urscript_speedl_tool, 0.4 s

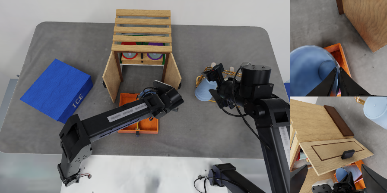R 222 564 301, -35 68 64, 49 72 -49, 75. L 55 749 309, 3 84 53, 94 15 -29, 4. Camera 855, 1 92 40, 100 -1 0

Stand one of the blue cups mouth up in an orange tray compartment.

speedl(in_tool([0.033, 0.039, 0.067, -0.53, 0.33, -0.26]), a=5) # right
rq_move(43) # right
speedl(in_tool([0.000, -0.001, -0.020, 0.00, -0.01, 0.00]), a=5) # left
rq_move(213) # left
